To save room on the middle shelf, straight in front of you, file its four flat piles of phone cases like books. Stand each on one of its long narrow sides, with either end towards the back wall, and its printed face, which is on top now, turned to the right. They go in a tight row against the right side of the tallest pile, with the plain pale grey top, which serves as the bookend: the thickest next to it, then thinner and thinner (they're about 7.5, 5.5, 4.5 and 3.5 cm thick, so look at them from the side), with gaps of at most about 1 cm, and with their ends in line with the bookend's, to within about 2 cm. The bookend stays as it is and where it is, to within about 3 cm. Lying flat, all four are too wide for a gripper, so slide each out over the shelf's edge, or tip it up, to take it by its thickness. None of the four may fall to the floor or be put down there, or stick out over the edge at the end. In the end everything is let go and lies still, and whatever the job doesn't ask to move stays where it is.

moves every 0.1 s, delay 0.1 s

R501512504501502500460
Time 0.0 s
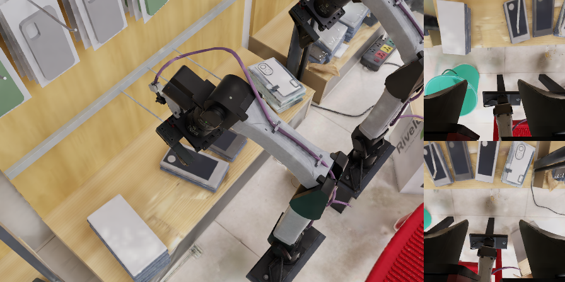C557 R560714470462587532566502575087 L484716384465589530568501574087

R501525508501504500460
R503534510502505501464
R506535510502507502484
R508531509503508502491
R508531508503508502500
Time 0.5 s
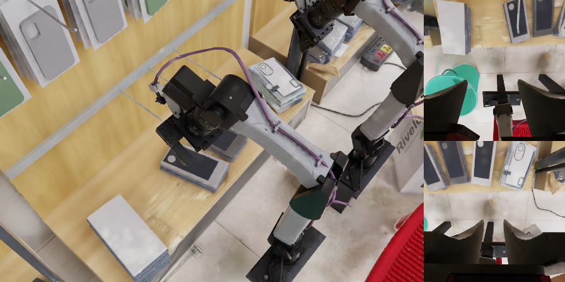C557 R559729474463586534569501572033 L484716384465589530568501574087

R508533509503508502500
R509535509503509502500
R508536509503509503500
R508536508503509503500
R509537508503509503500
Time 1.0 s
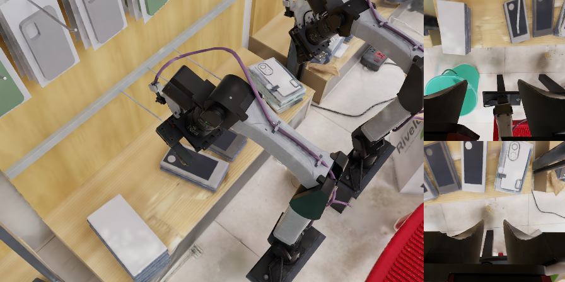C557 R560744478464584540574500567033 L484716384465589530568501574087

R509537508503509503500
R510537508503509502500
R510536508503509502500
R508522505502507502500
R508522504502507502500
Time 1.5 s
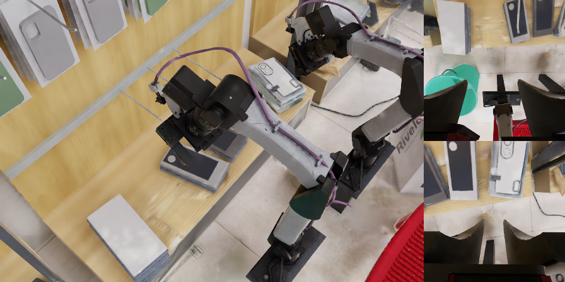C557 R563762481465582546579500561033 L484716384465589530568501574087

R506526508504507503500
R509535507504508503500
R511540505503509502500
R512540504501509502500
R512536502500508501500
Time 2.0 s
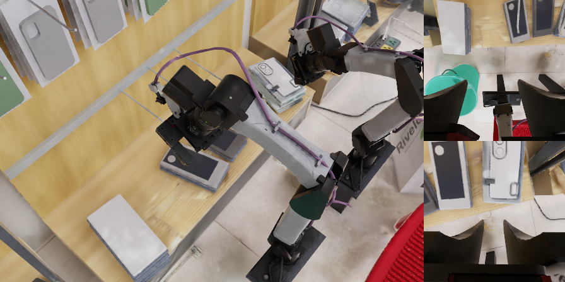C557 R565775484465576554583499555033 L484716384465589530568501574087

R509523501499506501500
R507517501500505501500
R505515504501505502500
R506516503501505501500
R507516501500505501500
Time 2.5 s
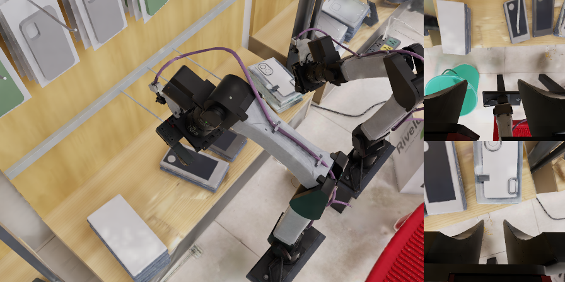C557 R567784485467575557586499551033 L484716384465589530568501574087

R506511501500505501500
R505510502500505501500
R505509502500504501500
R505510502500504501500
R505509501501504501500
